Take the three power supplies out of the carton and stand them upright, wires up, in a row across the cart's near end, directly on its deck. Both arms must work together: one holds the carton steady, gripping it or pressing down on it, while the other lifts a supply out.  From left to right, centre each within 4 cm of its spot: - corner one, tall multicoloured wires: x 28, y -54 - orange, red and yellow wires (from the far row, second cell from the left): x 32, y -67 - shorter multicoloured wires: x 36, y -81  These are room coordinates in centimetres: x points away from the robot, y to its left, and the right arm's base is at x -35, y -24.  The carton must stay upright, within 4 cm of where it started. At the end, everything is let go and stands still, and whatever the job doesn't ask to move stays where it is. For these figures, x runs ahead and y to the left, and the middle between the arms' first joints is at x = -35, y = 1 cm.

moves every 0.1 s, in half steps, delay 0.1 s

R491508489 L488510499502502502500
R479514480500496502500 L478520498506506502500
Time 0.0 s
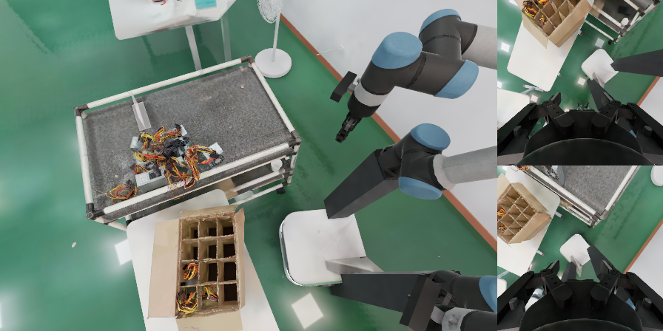C565 R576656354499600499559501581085 L586655230499600499560501580085

R457532455502492504500 L450546496514512507500
R437546433502488506500 L426568495519518509500
R410568405503484508494 L394598495527526512492
R390584382503482508494 L370620493533532516492
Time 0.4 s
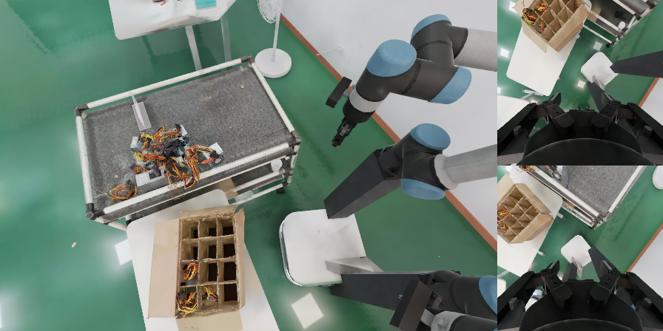C565 R571659350497600500557502582085 L581659229496600504563499577085

R373596365503478510491 L352638490539536519488
R366604354503478510490 L340648489543540521488
R360608348505476512491 L337654486545540521490
R358610346505476512494 L333658486546542523492
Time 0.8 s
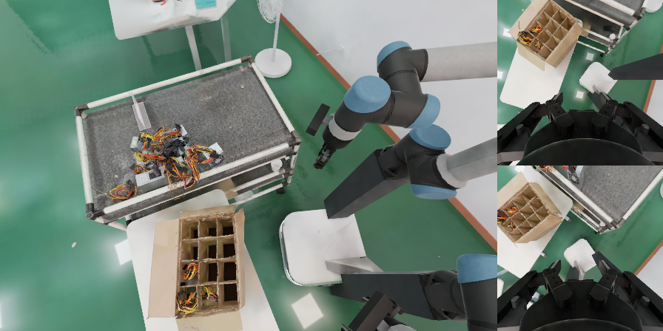C565 R556669335493600501550503587078 L563674229490597520574493567075

R357610344505476512492 L333660486546542523491
R355610343505474512494 L331658486548544523492
R355610343505474512492 L330658488548544523491
R355610343505474512493 L330658488548544523492
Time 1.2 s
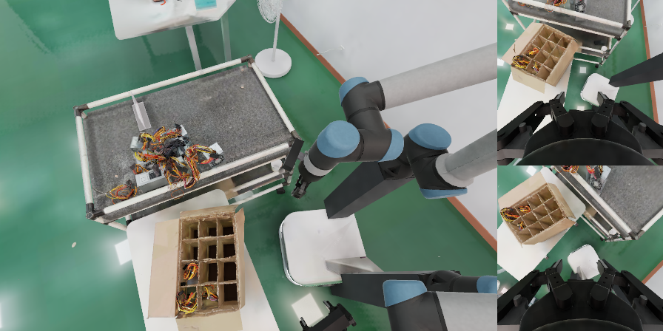C565 R538682317488599502541503591072 L542692228487590541586489551067

R355612343505474512492 L330658488548544523491
R354612345505474514494 L330658488548544523492
R354612345505474514492 L330658488548542523491
R356612346505476514494 L332658488548542523492
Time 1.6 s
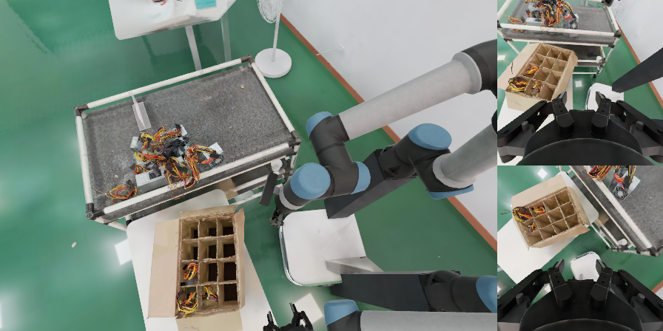C565 R520695299482598502530503595065 L522710227489579560594490531059

R356612346505476512493 L338664495544540523492
R356612346505476512494 L343668503543538521493
R356612346505474512492 L360674520537532519494
R355612343505474512494 L377678535531528514495
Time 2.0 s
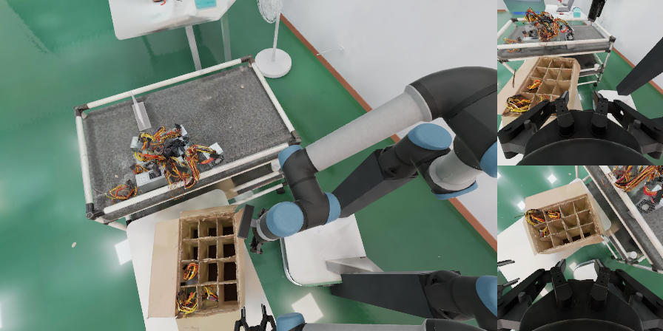C565 R502708281476597502520503598059 L501729226494565576599495513051

R356614346505474512492 L407662546523520510500
R356614346505474512494 L432646551518514507500
R360624350503476512493 L456616549512508505500
R366632354503478510495 L473592544506504502500
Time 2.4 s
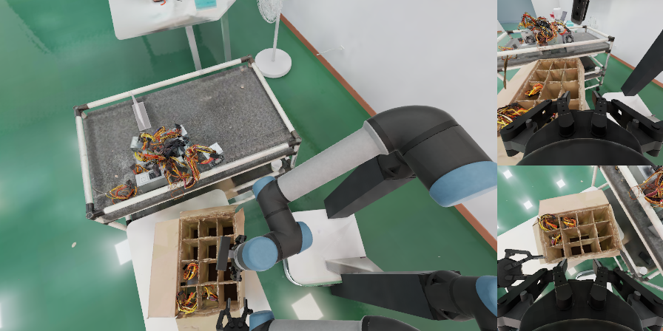C565 R484720262470595501510502600053 L488748231498556583600500503047

R377644365503482508495 L485568537
R388654376503484508500 L492552530
R411650397504488504500 L496536522
R430642417502492504500 L499528516
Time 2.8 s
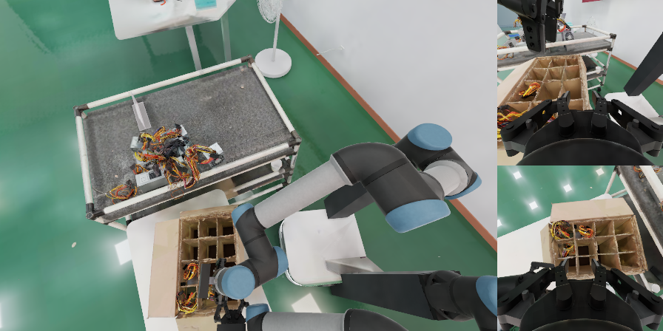C565 R468736246466594500502501600048 L485757235498555584600501502047

R450620438502494502500 L501518510
R467600456 L501512508
R480576469 L502508506
R487558479 L502506504
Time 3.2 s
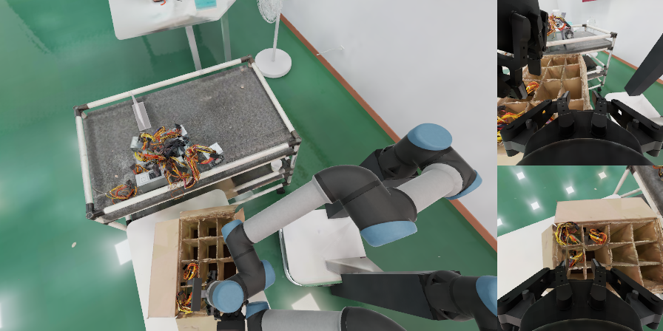C565 R460750238464593499499501600047 L485759236498555584600501502047

R493542485 L502506504
R497532490 L504506502
R500524494 L504506502
R502518496 L502504502
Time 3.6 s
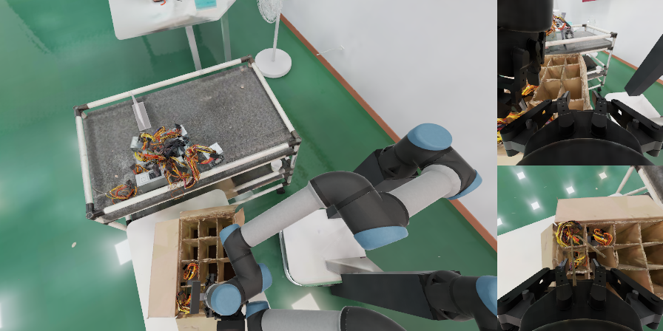C565 R458755236464593499499500600047 L485759236498555584600501502047

R504514496 L502504502
R506512498 L502504502
R506510498 L502504502
R506510498 L502504502
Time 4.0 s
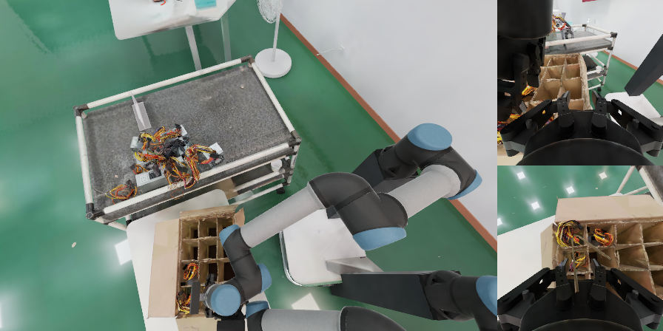C565 R458756235464593499498500600047 L485759237498555584600501502047

R506508498 L502502502
R506508498 L502502500
R506508498
R506508498
R506508498
R504508498
R504508500
R502506500
R502504500
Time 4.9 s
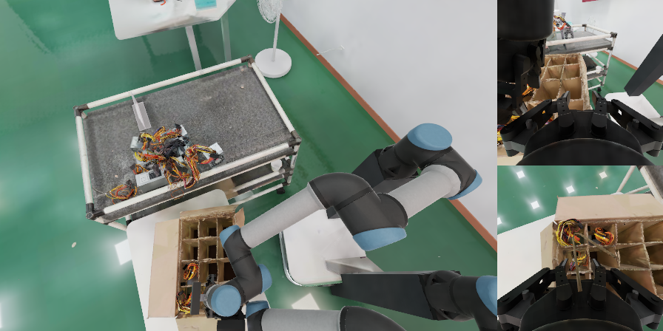C565 R459757235465594499498500600047 L485760237498555584600500502047

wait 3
R502508494500500498500 L510508497
R507514486500498496500 L518516495500498500500
R509516483500498494500 L523532494
R509516481500496494500 L525544494
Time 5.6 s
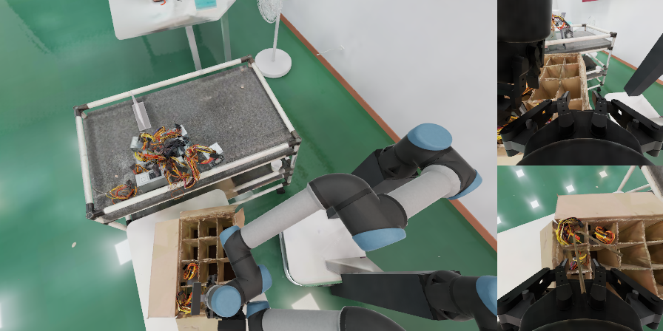C565 R459758234465594499498500600047 L486761236498555584600500502047

R507514482500496494500 L519552493
R507510486 L514556495
R505506490 L508554497
R502504494 L504550498
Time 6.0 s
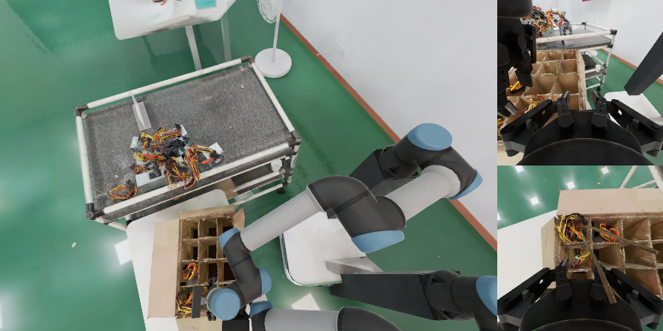C565 R460760233468595499497500600047 L489766236498555584600500502047

R500500496 L500542500
L498534500
L498524500
L496518500
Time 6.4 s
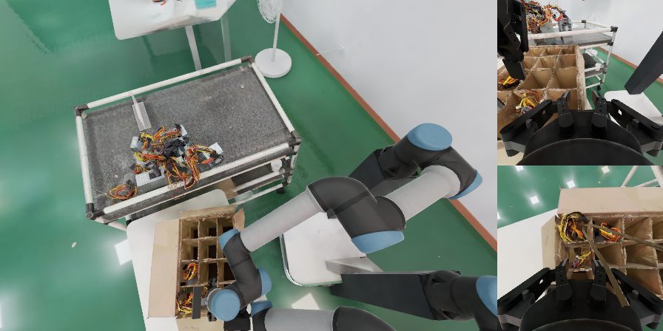C565 R461760232468595499497500600047 L490772236498555584600500503047

L496512500500498500460
L496508500500498500460
L496504500500498500460
L496502500
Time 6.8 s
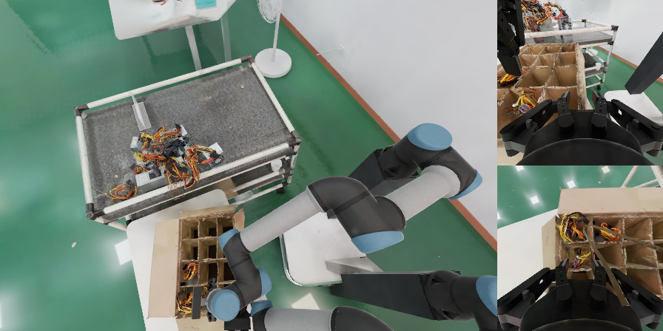C565 R461760232468595499496500600047 L490774236498555584600500503041

L496502500500500502466
L496500500500500502480
L498500500500500502483
L498500500500500502483
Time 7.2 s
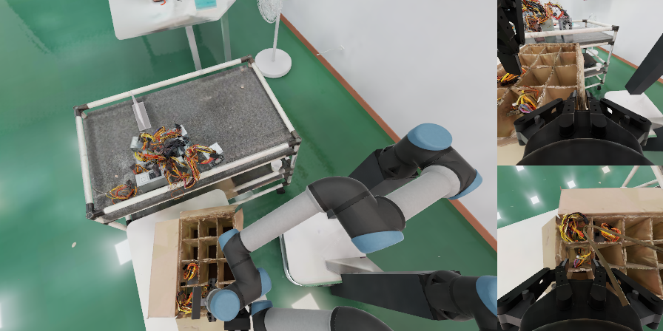C565 R461760232468595499496500600047 L489774236497554584600499503017

L498500500500500502483
L498502500
hold
hold
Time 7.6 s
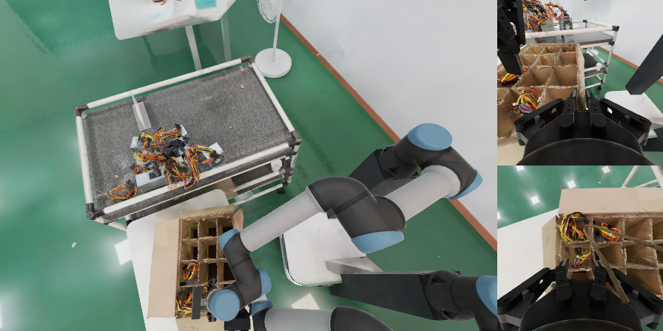C565 R461760232468595499496500600047 L489774236497554584600500504017

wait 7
R498514500
R496526500
R492546499
R488564501
R488570501 L498500500
R486572501
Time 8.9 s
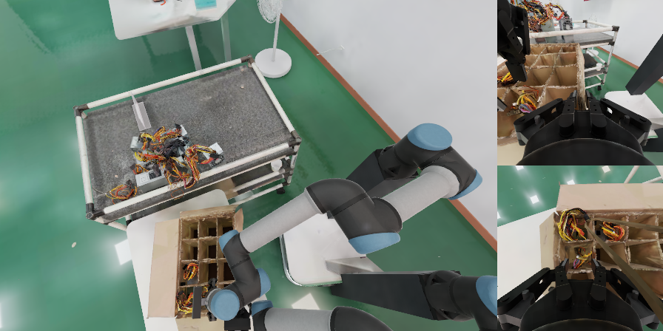C565 R460765232468595499496500600047 L489774236497554584600500504017

R488564501
R488554501
R490542501
R490532501
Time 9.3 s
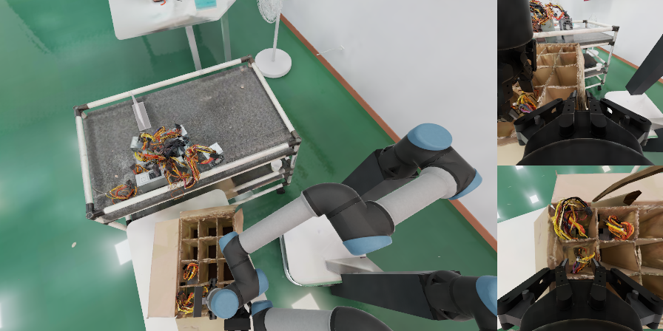C565 R459773232468595499496500600047 L489774236497554584600500504017

R492522503
R492516503
R494510504500500500495
R496506504500500500495
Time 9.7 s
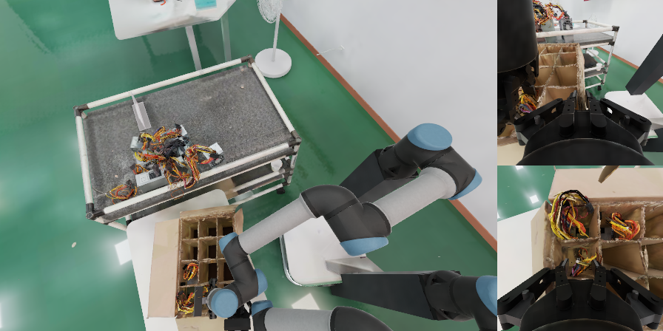C565 R459777231468595499496500600047 L489774236497554584600500504017

R496504504500500500460
R496502504500500500460
R496502502500500500460
R496502502498500500460
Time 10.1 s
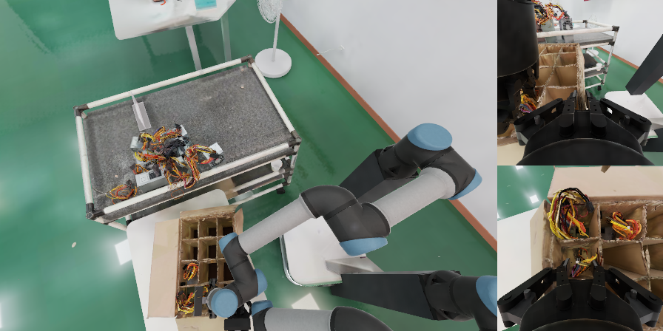C565 R459777232468595499496500600038 L489774236497554584600500504017

R496500502498500500466
R498500502500500500473
R498500502500500500473 L498502500
R498500502500500500473
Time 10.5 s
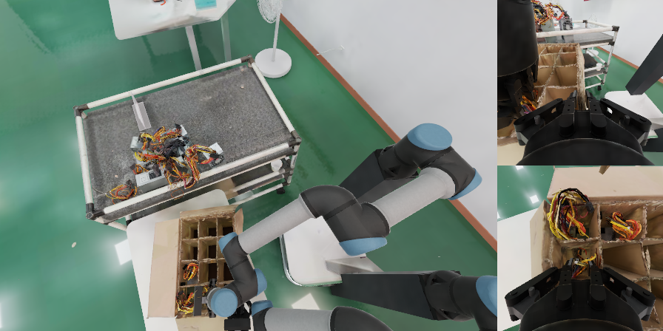C565 R458777232468595499496500600027 L489774236497554584600500504017

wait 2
R498486502
R498470502 L498500500
R498436502
R498400502
R496352500
R494316500
R494288500
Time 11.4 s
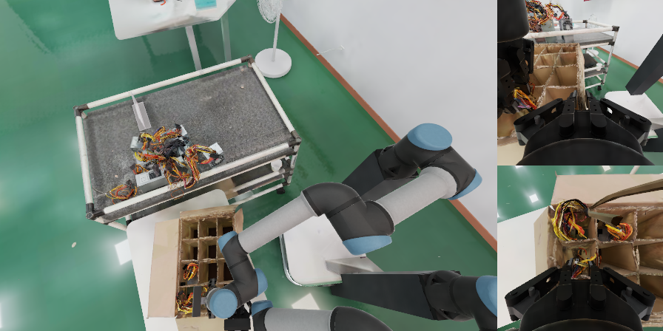C565 R459769232469595499496499600027 L489774236497554584600500504017

R494270500
R494262500
R494258500 L500502500
R496256500
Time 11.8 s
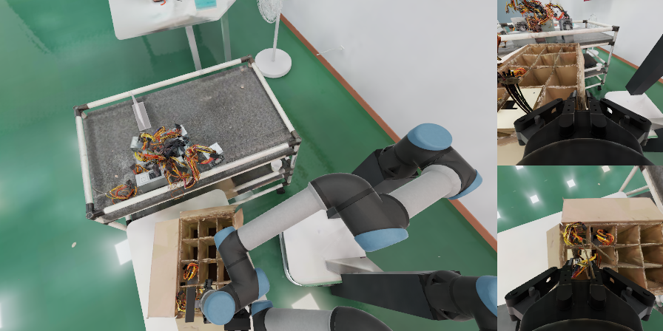C565 R459745232469595499496499600027 L489774236497554584600500504017

R496254500
R496252500
R496250502
R503258518
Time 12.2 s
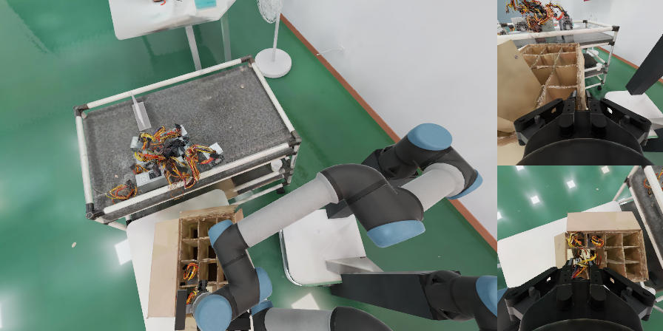C565 R459719232470595500496499600027 L489774236497554584600500504017

R509268537
R524306580498496504490
R538340619498492504490
R555386664498488504490 L500504500
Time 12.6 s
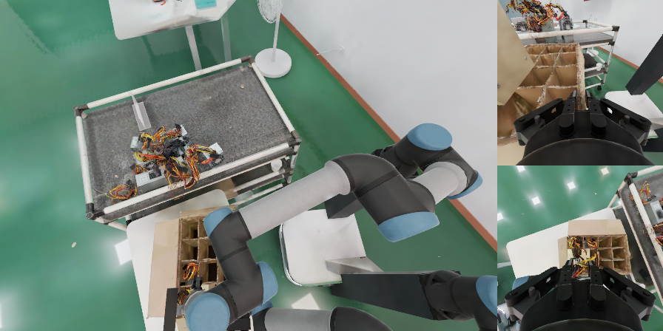C565 R460694236470595499496499600027 L489774236497554584600500504017

R568424699498486502490
R578450724498484502490
R586468737498484502490
R589476743500484504490
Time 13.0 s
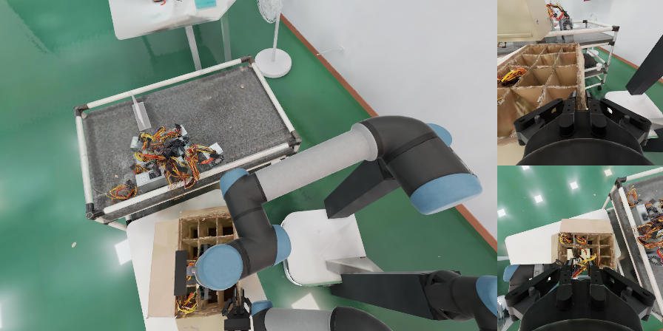C565 R467685258470595497490500600027 L489774236497554584600500504017

R589480745500484504490 L500502500
R589482745500482504490
R589484745500482504490
R589484745498482504490
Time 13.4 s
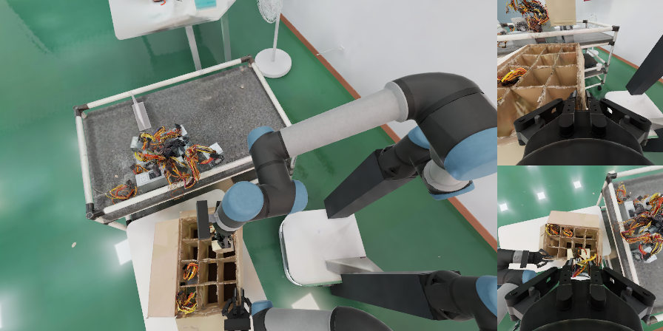C565 R477684287470595495483500599027 L489774236497554584600500504017

R589484745498482504490
R587486745498484504490
R585486745500484502490
R579488746500484502490
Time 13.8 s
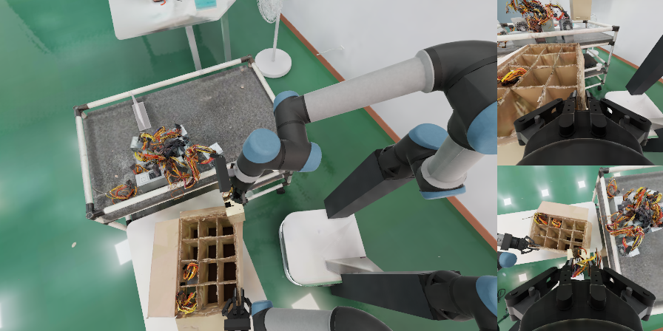C565 R488684317470595492476501597027 L489774236497554584600500504017

R573492748500484502490
R561494751500486504490
R548498752500486504490
R534502755500488504490
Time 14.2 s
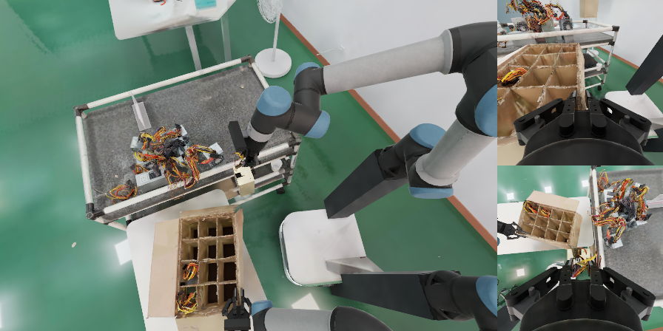C565 R496684346471595490470501595027 L489774236497554584600500504017

R522506756500490502490
R506512757500492502490
R494516758500492502490
R478520757500494502490
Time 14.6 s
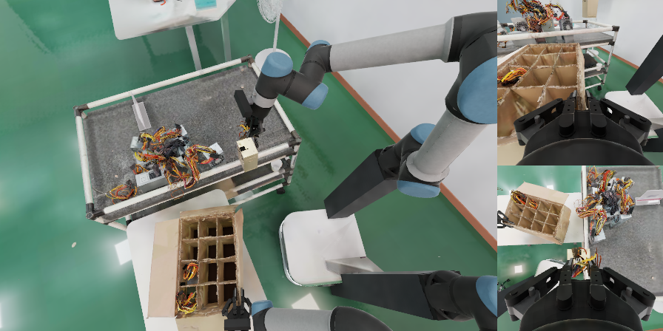C565 R499686377471595489465501594027 L489774236497554584600500504017

R464524756
R450526753
R438530750
R430532750
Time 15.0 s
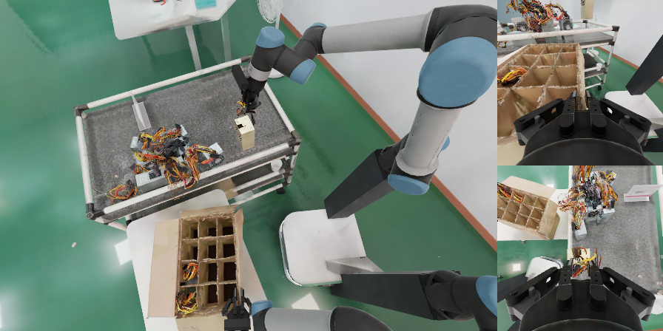C565 R495690407471595488463501593027 L489774236497554584600500504017

R424534749
R420536749
R420536747
R418536747
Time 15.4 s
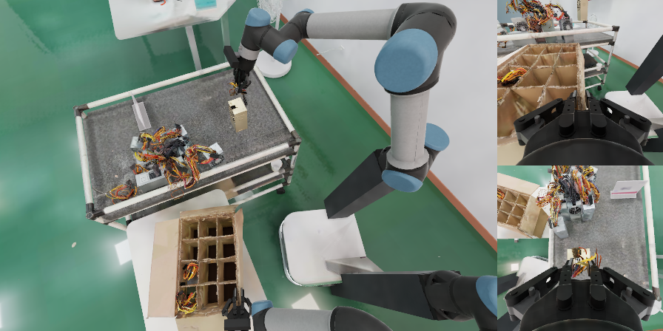C565 R486694437471595488463501593027 L489774236497554584600500504017

R420536747
R423542739 L500504500
R426548731
R438570692
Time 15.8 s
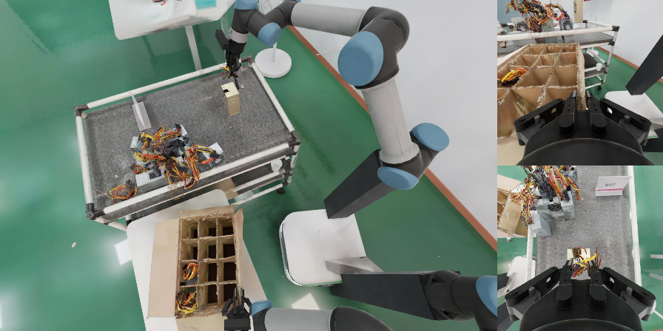C565 R476700466471595487463501593027 L489774236497554584600500504017

R451588655
R469604604
R482612563
R489600535 L500502500
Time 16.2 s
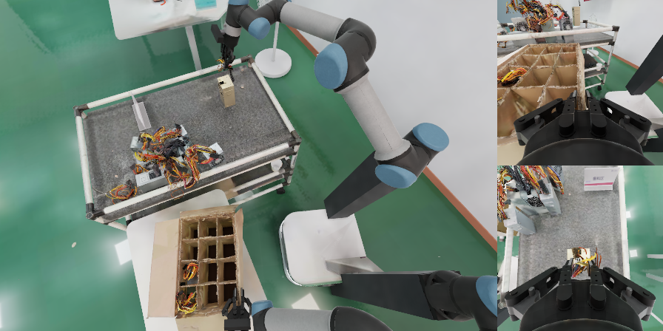C565 R470710486471595487463501593027 L489774236497554584600500504017

R495586518
R497562512
R497546508
R500530506
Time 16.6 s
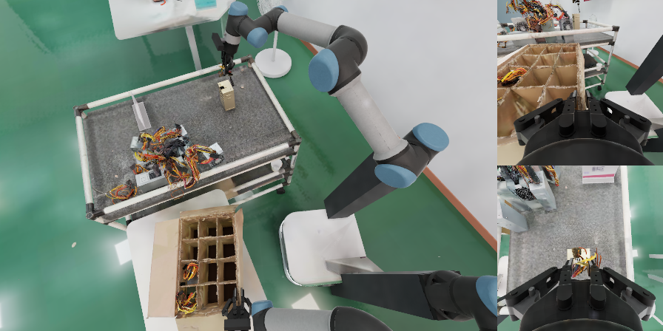C565 R469722488471595487463501593027 L489774236497554584600500504017

R500520504
R500512504
R500504504
R500504502
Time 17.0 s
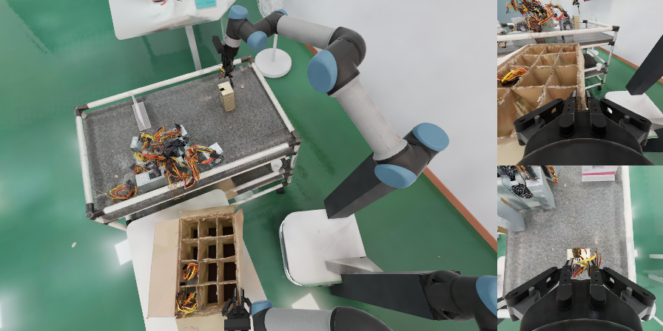C565 R469725489471595488463501593027 L489774236497554584600500504017

hold
hold
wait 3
R502502502500500500524
R502502502500500500524
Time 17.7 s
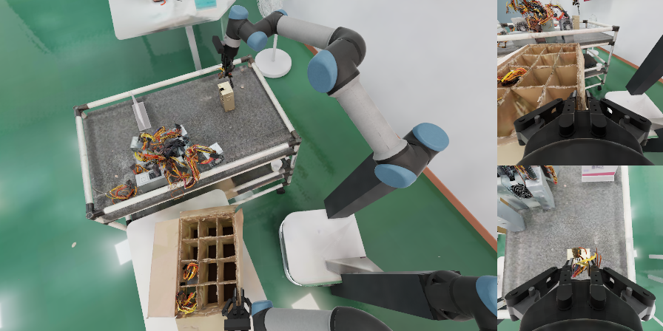C565 R469725489471595488463500593027 L489774236497554584600500504017

R502500502500500500524
R502500502500500500524
R502484502500500500523
R502470502500500500508
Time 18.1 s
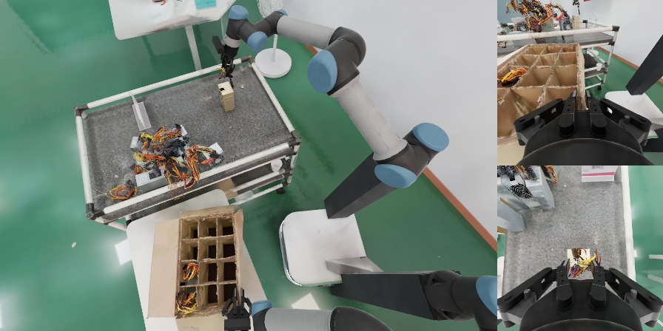C565 R469725489471595488463500593047 L489774236497554584600500504017

R502430500
R502392502
R503362482
R505344464502502502500
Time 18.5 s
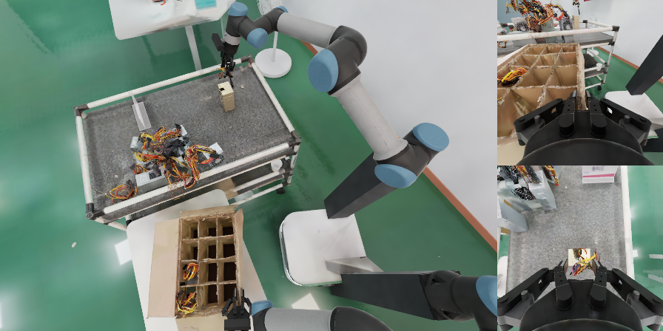C565 R469720489471595487463501593051 L489774236497554584600500504017

R510364416502506504500
R515390375502510504500
R520424331500514506500
R522450301500518506500
